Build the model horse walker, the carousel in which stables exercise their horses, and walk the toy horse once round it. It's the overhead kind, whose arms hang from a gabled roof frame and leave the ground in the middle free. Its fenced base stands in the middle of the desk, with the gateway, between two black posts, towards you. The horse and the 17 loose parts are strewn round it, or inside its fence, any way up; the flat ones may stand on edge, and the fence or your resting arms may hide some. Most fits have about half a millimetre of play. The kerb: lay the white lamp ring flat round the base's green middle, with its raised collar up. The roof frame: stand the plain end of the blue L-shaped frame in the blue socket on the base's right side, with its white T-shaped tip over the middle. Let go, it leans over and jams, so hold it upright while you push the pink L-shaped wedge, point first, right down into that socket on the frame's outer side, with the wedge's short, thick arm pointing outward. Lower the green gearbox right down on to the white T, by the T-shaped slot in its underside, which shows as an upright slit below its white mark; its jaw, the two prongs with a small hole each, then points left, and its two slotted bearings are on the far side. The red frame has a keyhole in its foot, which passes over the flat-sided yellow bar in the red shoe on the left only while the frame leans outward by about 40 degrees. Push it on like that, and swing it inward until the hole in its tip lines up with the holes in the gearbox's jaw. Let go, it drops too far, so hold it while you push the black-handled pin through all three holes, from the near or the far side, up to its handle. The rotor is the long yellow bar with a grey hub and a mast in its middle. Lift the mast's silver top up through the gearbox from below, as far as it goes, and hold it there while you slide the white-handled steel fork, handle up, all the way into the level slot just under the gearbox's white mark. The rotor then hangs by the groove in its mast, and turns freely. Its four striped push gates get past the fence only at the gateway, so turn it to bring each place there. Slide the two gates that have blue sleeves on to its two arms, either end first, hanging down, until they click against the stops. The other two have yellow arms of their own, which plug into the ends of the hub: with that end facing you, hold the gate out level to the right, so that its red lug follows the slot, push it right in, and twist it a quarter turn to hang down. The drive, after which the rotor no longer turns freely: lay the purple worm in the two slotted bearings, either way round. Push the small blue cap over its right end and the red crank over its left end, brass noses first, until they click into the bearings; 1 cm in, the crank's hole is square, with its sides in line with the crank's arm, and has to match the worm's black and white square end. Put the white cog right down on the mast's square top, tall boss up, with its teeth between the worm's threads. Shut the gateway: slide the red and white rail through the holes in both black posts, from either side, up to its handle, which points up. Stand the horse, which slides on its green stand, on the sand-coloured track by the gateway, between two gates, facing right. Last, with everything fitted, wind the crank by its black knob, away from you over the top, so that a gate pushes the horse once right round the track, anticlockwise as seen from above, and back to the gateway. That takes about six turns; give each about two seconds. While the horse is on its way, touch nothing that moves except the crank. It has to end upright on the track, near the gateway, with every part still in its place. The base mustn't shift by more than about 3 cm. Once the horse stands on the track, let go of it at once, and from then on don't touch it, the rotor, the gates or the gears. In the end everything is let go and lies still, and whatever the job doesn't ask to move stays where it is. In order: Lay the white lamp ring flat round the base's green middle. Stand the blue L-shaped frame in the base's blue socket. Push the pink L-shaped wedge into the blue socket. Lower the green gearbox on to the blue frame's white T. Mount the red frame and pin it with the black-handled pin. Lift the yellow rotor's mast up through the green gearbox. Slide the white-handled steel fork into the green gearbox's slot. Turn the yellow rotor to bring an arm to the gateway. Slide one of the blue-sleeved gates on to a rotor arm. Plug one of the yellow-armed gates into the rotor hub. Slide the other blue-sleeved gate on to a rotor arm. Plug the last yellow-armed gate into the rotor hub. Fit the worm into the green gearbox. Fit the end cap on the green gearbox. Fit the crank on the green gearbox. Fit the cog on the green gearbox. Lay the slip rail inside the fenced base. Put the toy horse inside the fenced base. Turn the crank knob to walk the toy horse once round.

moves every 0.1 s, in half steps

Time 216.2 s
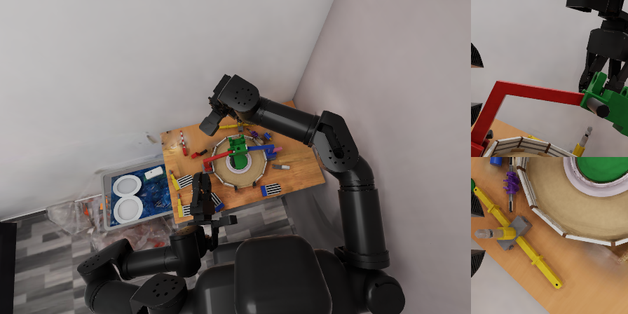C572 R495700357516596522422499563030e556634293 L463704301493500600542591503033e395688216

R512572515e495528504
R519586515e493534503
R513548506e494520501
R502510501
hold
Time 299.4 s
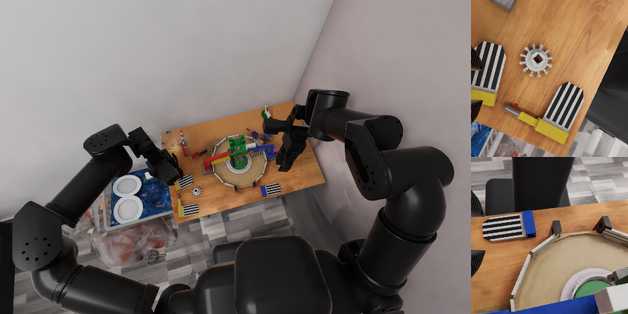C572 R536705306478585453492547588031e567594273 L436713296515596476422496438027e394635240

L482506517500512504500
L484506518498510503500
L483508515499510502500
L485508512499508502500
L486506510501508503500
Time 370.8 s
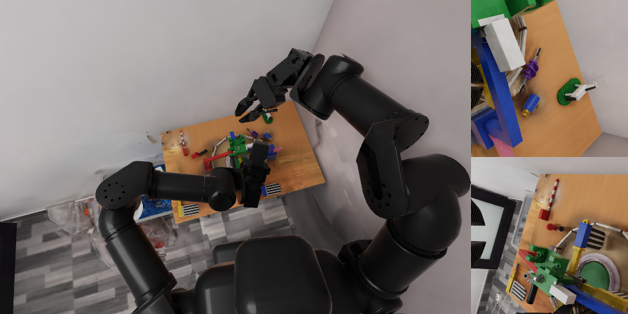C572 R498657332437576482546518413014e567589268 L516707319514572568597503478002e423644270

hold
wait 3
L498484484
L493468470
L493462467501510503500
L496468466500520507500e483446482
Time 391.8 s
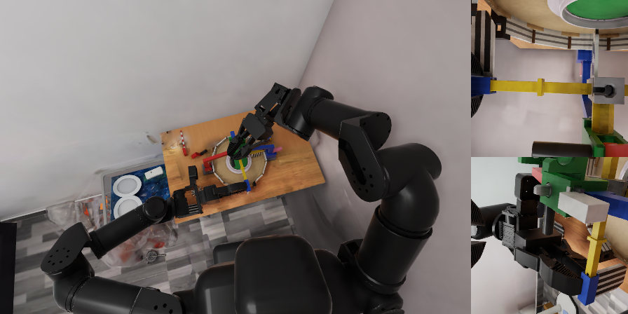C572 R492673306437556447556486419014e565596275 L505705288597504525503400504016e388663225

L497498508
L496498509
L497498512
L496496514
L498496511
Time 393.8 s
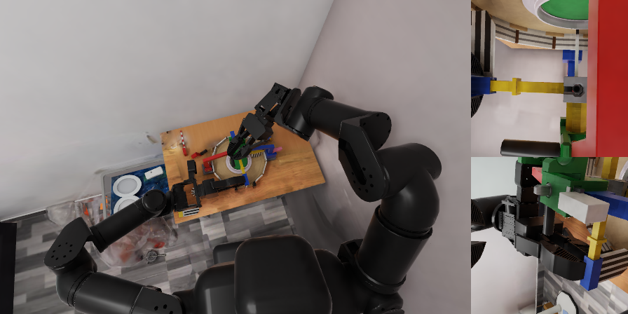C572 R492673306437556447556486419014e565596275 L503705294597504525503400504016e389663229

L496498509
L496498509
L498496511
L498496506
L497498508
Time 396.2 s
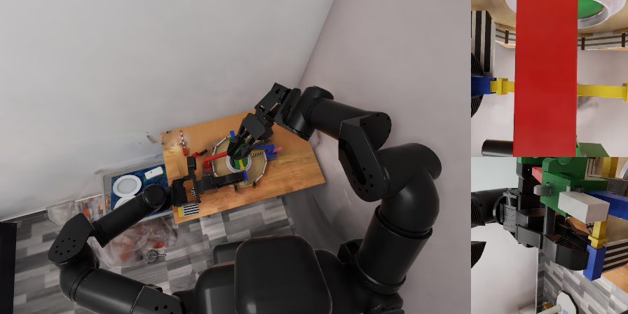C572 R492673306437556447556486419014e565596275 L503706297597503524502400503016e390663232

L497498512
L496498514
L495500516
L494498517
L494498517
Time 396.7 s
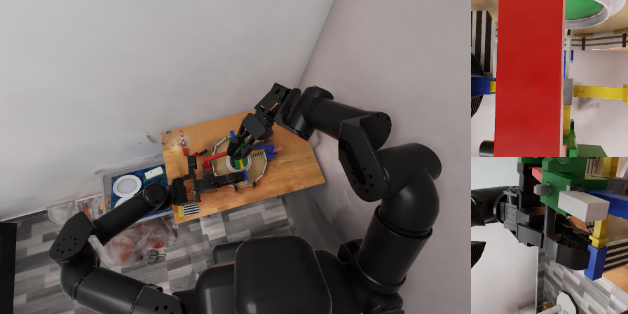C572 R492673306437556447556486419014e565596275 L503706298597503523502400503016e390663233

L492498516
L492498516
L492498516
L492498516
L492498516
L492498516
L492498516
L492498516
L491498513503496502490
L493498510504498500490
L491498513
L493500510
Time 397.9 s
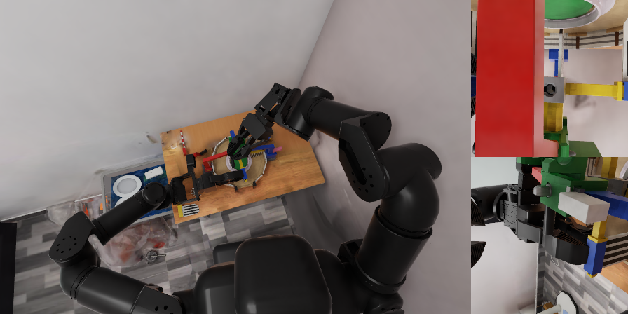C572 R492673306437556447556486419014e565596275 L502706299597503523502400502016e390663233

L496500509
L495498511
L495498511
L496498509
L496498509
L496498509
L496498509
L496498509
L496498509
L496498509
L496498509
L497498508500498500520
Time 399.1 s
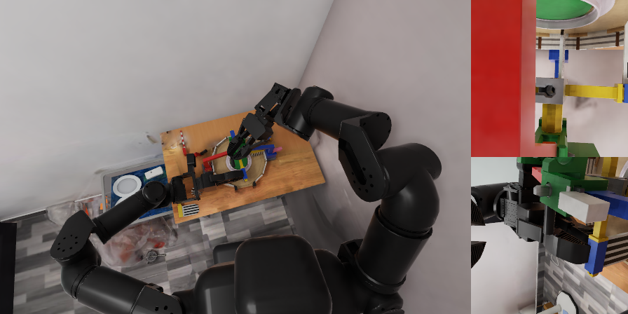C572 R492673306437556447556486419014e565596275 L502706300597503522502400502017e391663234

L497500505500500500520
L499500502500500500517
L503500495500502500507
L503500495
L502500497
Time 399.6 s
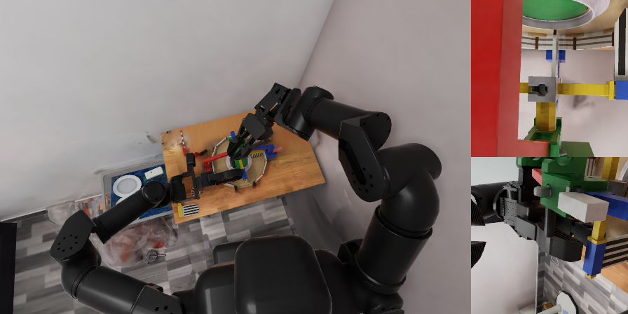C572 R492673306437556447556486419014e565596275 L502706300597503523502400502034e391663234

hold
L502500497
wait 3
R480464542518510502500e500486486
R446384617552528508500e500458455
R440346630562530511500e500450445
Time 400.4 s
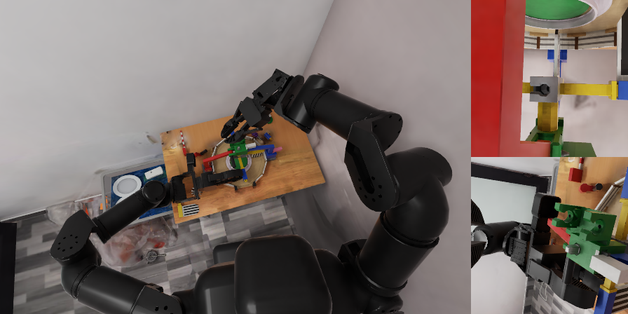C572 R485660321429563469545506411014e565592271 L502706300597503522502400502034e391663234

R469404563535514508500e499472468
R495480511506502502500
R501504498
hold
hold
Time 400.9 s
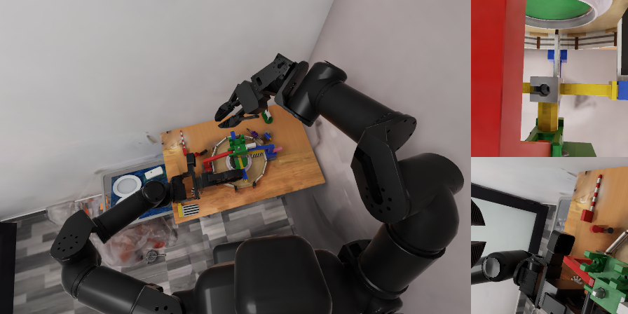C572 R483652325427564477542515411014e565589267 L502706300597503522502400502034e391663234

hold
L488500497
L475500494
L467500495
L475500498
L475500498504498505472
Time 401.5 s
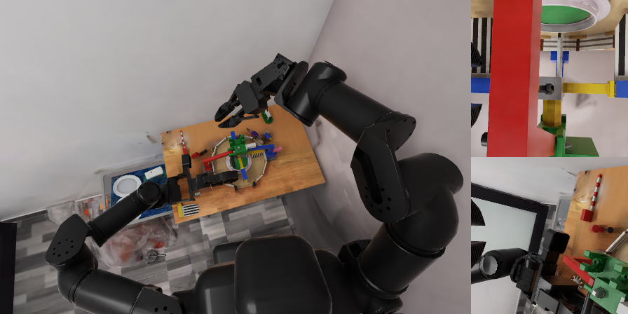C572 R483652325427564477542515411014e565589267 L497706298597503522503400501031e389662231

L472500496506498509472
L470498495506500509480
L477496495505500508494
L488496500511500516500
L498494499519502526500
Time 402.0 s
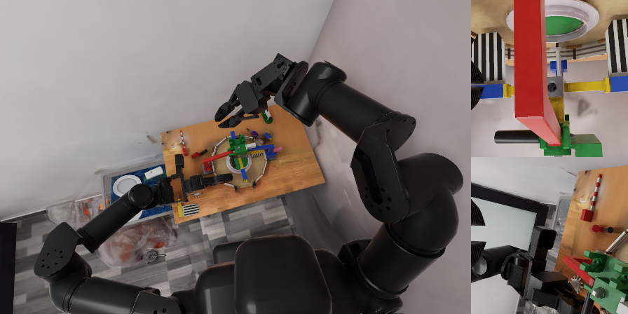C572 R483652325427564476542515411014e565589267 L492707297597514522515401494002e387659226

L502488501522502529500
L502488501523502527500
L502490501523502527500
L502490501522502529500
L502488501520502527500
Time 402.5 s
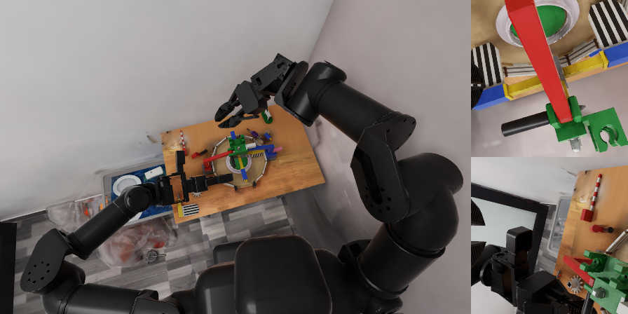C572 R483652325427564476542515411014e565589267 L492706297590535525541412475002e386655222

L502488501521502526500
L502490501522502529500
L502490501522502529500
L503488502523502527500
L502490501522502529500
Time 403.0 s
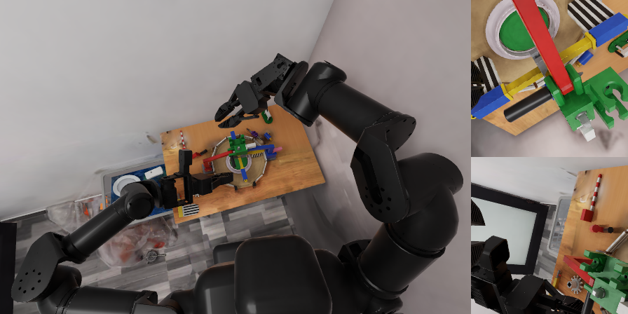C572 R483652325427564476542515411014e565589267 L492706298581551531559430460002e385652221

L503488499520502527500
L504488498520504527500
L505492496522504529500
L506492499522504529500
L507490497520504527500
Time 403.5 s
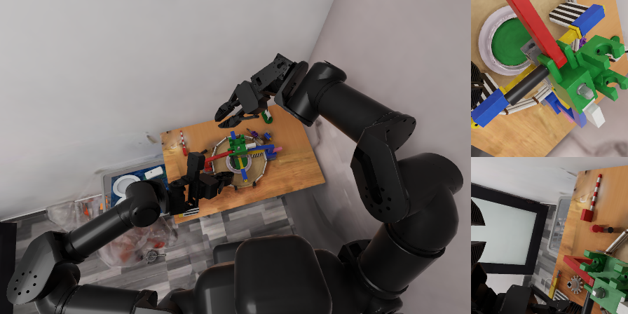C572 R483652325427564476542515411014e565589267 L492705298564565541575460447002e386649224

L506490499520504527500
L506490499522504529500
L506492499522504529500
L507492497520504527500
L507494497520504527500
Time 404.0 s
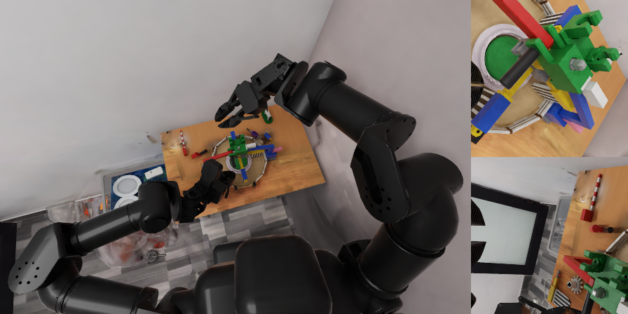C572 R483652325427564476542515411014e565589267 L492704298548571552580489441002e388646230

L511504505514504516500
L515514510506502506500
L512522515
L512522515501500503500
L509514508501494503500
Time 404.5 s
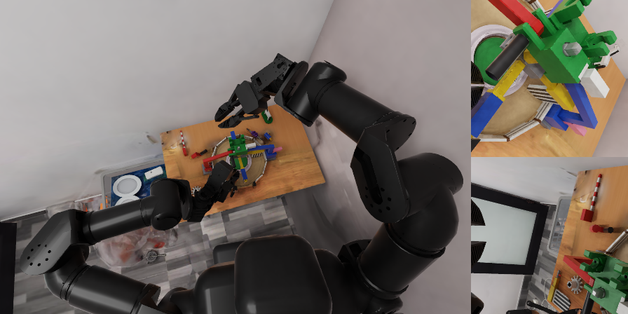C572 R483652325427564476542515411014e565589267 L495707302542571557580500440002e392646238

L509504501500488500500
L513502494498486499500
L513502494500484500500
L522502495500488500500
L529504495498490499500
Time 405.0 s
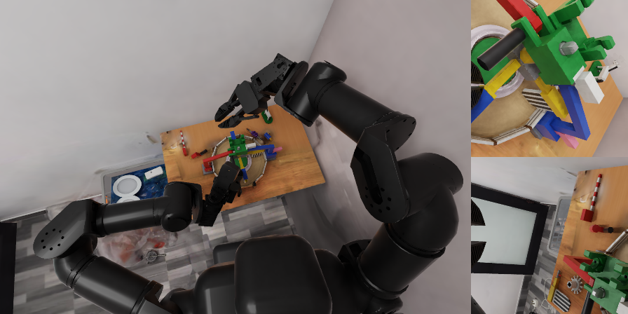C572 R483652325427564476542515411014e565589267 L499707302534570562587501451002e396647245

L527502498498492499500
L525502502498494499500
L525502509500492500500
L527500510500492500500
L521500504
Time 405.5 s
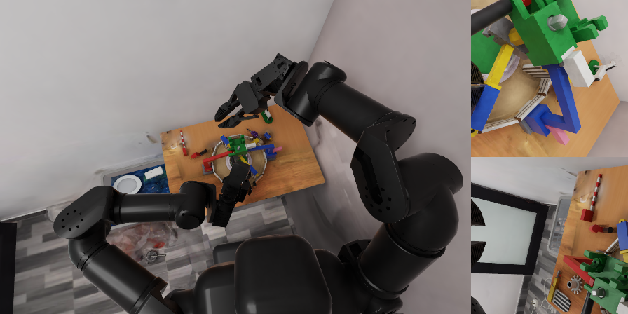C572 R483652325427564476542515411014e565589267 L505707303530571564590501456002e403648254

L518500509500494500500
L519500515500490500500
L524500515498490499500
L516502513498492499500
L514500516500494500500
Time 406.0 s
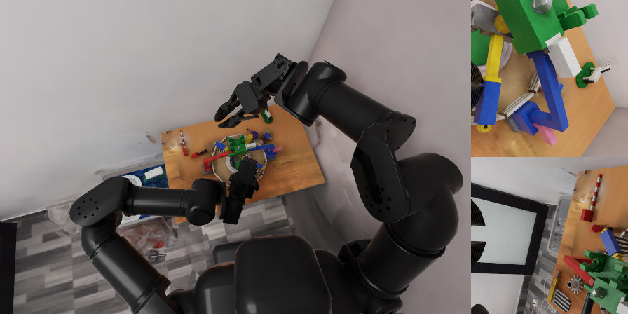C572 R483652325427564476542515411014e565589267 L510707307526571566593501463002e409649261

L514500519499492502500
L516500520500492500500
L515500517500492500500
L511500516500492500500e522484517
L508500517500494500500e520478513
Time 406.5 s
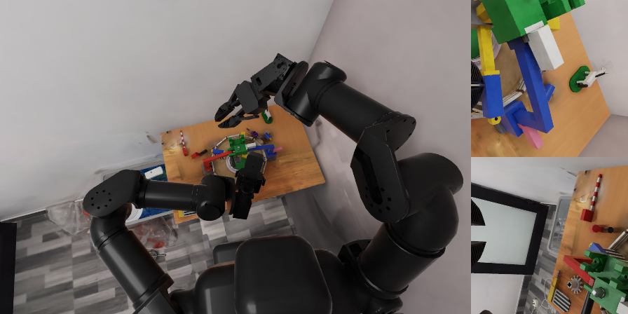C572 R483652325427564476542515411014e565589267 L514707311521571567595501469002e415649266

L504500517500494500500
L505500515
L504500512500496500500
L504500512500494500500
L503500509e513482509
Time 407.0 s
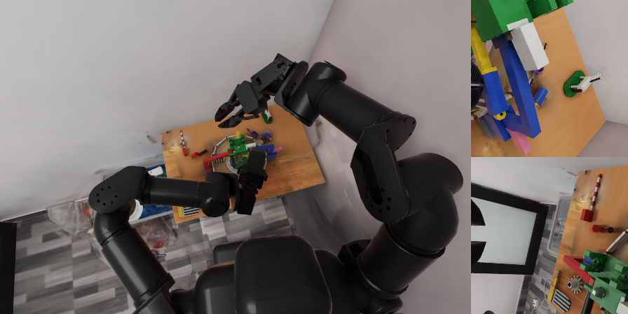C572 R483652325427564476542515411014e565589267 L515707315519571568596501472002e419647268

L502500508e511476505
L499500509499496502500
L499500509
L500500507
L499498509501498498500
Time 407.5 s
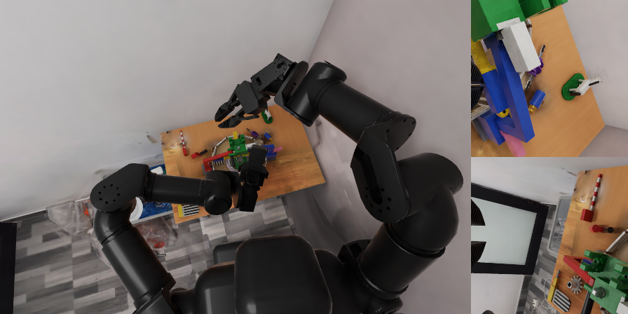C572 R483652325427564476542515411014e565589267 L515708316517571568597502474002e420644269

L500498507500496500500
L500500507e511480505
L503500507e511476505
L499498509
L500500507500496500500
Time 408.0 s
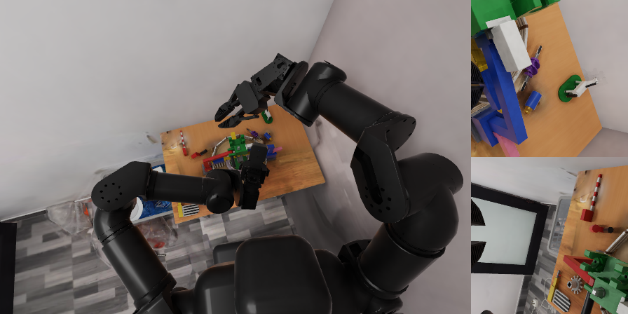C572 R483652325427564476542515411014e565589267 L515707318516571569597502476002e422641270

L500500507
L501502506
L500502507500496500500e509484504
Le511480502
hold
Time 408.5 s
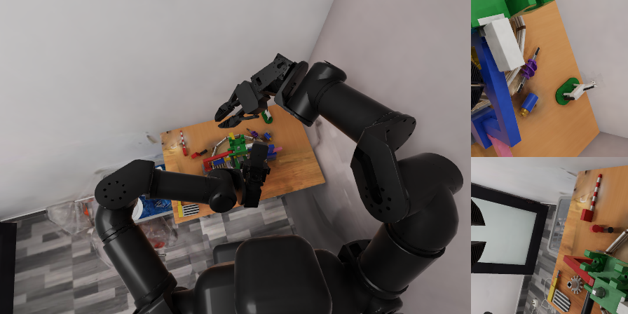C572 R483652325427564476542515411014e565589267 L516707320514571569598502478002e424639270

hold
hold
hold
L496494495498500496500e487500494
L485476483490498489500e464500479
L468448468484496480500e432500458
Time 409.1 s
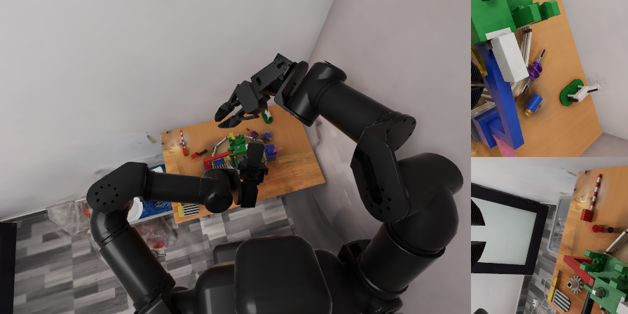C572 R483652325427564476542515411014e565589267 L513705317517574565598496479002e419639267

L459424452482496472500e410502437
L455408437485496469500e401506417
L451404428488500471500e403508404
L451408421493502474500e412508396
L455422426497502479500e427508398
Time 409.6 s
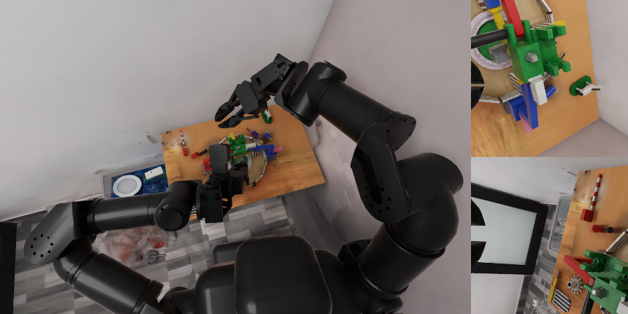C572 R483652325427564476542515411014e565589267 L501683299535576555594469483002e397640246

L467444436498502484500e450508415
L478468460501502491500e471506446
L491488485e487502475
L496498495
hold
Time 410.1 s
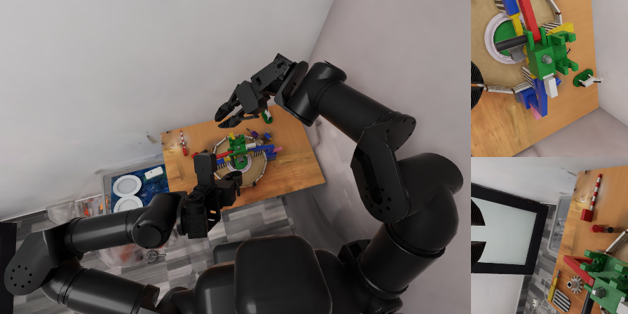C572 R483652325427564476542515411014e565589267 L498677292540573555591464482002e390641235

hold
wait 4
L493500507500498500500e498500496
L478502524499494497500e491498480
L451504547498490492500e482500455
L420508565499484487500e475504429
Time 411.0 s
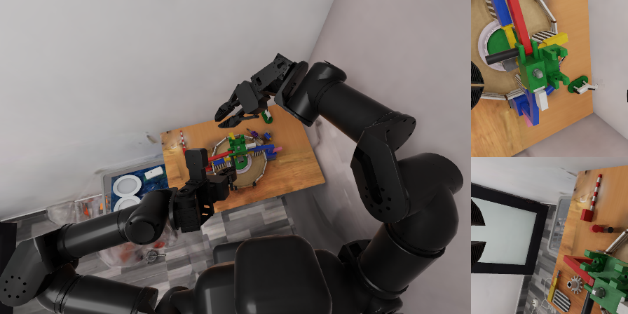C572 R483652325427564476542515411014e565589267 L494678296541573555591461484002e389641230

L390510574498480482500e472512411
L367516569497478475500e475524396
L351520558497474467500e481538385
L346528536496476462500e491552385
L352538516498478456500e502566390
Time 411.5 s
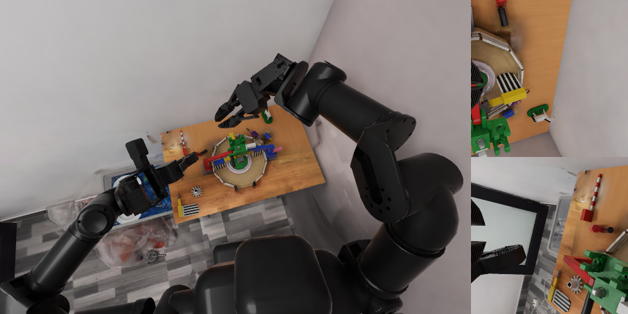C572 R483652325427564476542515411014e565589267 L458682311550560563576435501002e384651201

L365548496496478450500e514580397
L392550480501482443500e525594409
L419552471503486444500e533594426
L451550466502492449500e535584446
L471542472502494453500e533572464
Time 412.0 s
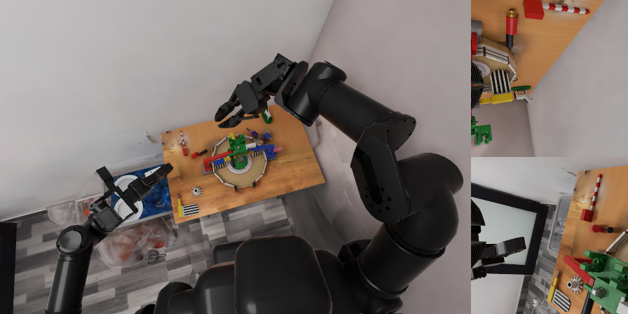C572 R483652325427564476542515411014e565589267 L438693304566530569536407506002e390671181

L485532479501496465500e529556478
L493520488500498481500e518534488
L497508498500498493500e507512497
hold
hold
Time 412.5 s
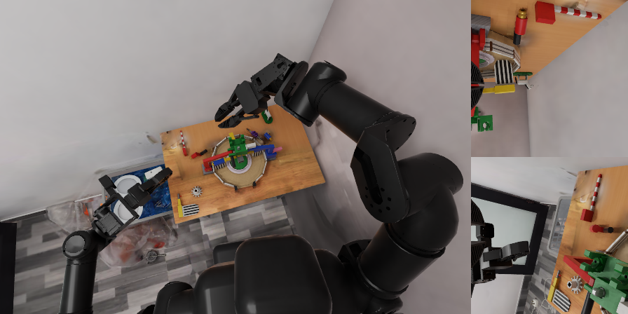C572 R483652325427564476542515411014e565589267 L436696302568521570524403506002e393678179

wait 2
R498500499e499498497
R493498496498504503500e499498497
R485494493493506507500e501498498
R479490489488506511500e500500500
R474488485484508514500e500500500
R470488483480510516500e500500500
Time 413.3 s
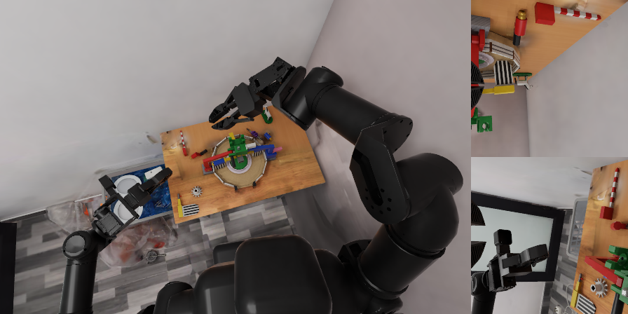C572 R477650323420555475535509407014e565589267 L436697302568521570524403506002e393678179

R464484482476514518500e503500499
R463484481472516518500e503500499
R464482479469516518500e500500500
R464482482467518522500e500500500
R464482482464520522500e500500500
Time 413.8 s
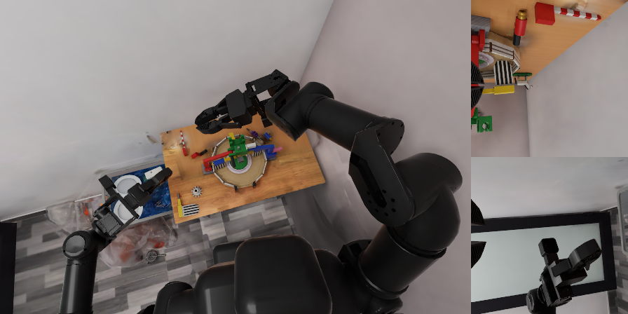C572 R467644319408531478519488403014e565589267 L436697302568521570524403506002e393678179

R466486483461520520500e500500500
R469486485458520518500e500500500
R473490490455522518500e502500501
R475496491453524517500e502500501
R480504490451524516500e500500500
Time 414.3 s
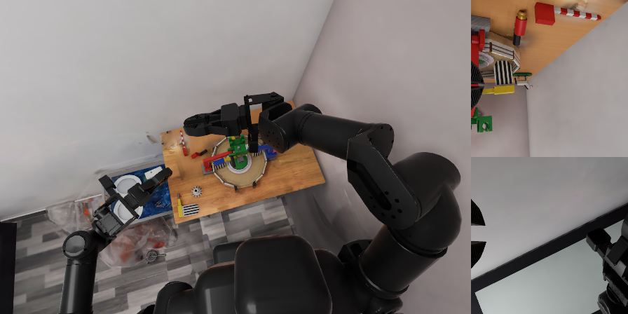C572 R460641317401507491504451413014e565589267 L436697302568521570524403506002e393678179

R483510489450524515500e500500500
R488518490449524512500e500500500
R490522489447522511500e502500501
R495528490447522509500e502500501
R499536487448522507500e503500499
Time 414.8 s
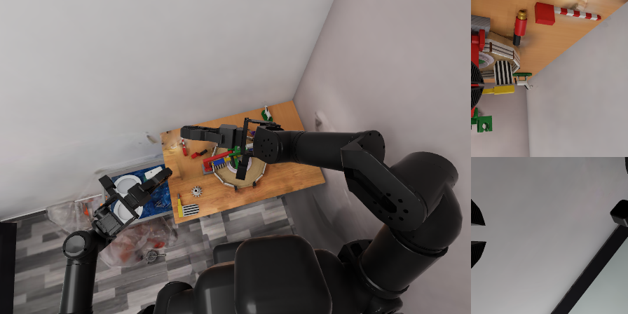C572 R457646316401497514495416446014e565589267 L436697302568521570524403506002e393678179

R502540482449522505500e501498498
R506546480450522504500e501498498
R508548477451520502500e501498498
R510548473453520503500e501500498
R513548473456520502500e503500499
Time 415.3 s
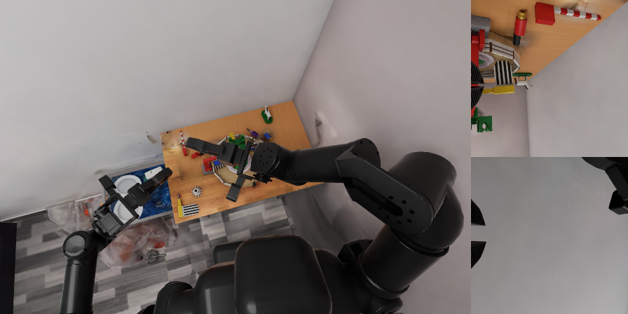C572 R460658312406505535491401490014e565589267 L436697302568521570524403506002e393678179

R512550470458516499500e503500499
R515548469461516498500e501500498
R515546469465516499500e501500498
R516542468468514498500e501500498
R515540469471512498500e503500499
